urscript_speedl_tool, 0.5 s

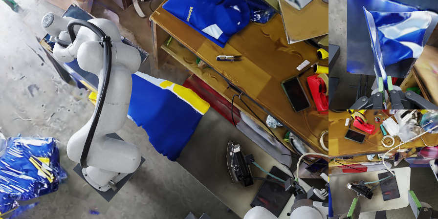R 467 1364 -48, 32 87 37, 78 -2 -63, 88. L -377 1923 605, 30 95 -6, 29 -4 95, 9. Camera 1777, 0 99 16, 100 0 0

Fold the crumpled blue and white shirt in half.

speedl(in_tool([0.000, 0.000, 0.000, 0.00, 0.00, 0.00]), a=5) # right
rq_move(0) # right
speedl(in_tool([0.013, 0.117, 0.048, -0.06, 0.21, -0.10]), a=5) # left
rq_move(255) # left
